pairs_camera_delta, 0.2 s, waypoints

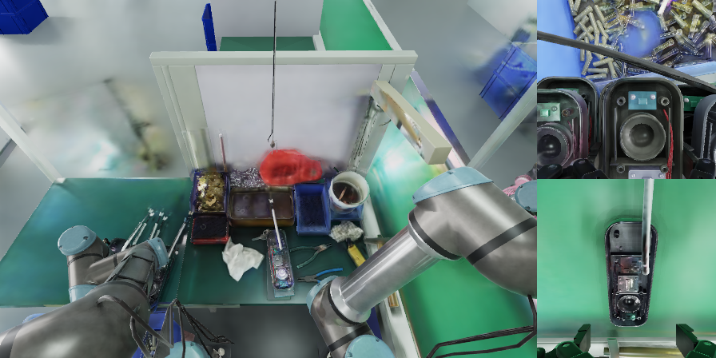R 625 189 948, -51 55 67, 2 78 -63, 88. L -469 341 927, 0 62 78, -99 -9 8, 77. Camera 980, 0 -63 -78

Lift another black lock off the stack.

L: position x=+1 y=-4 z=+3 rotation rx=+0.0 ry=+0.1 rz=+0.1 grip=-1
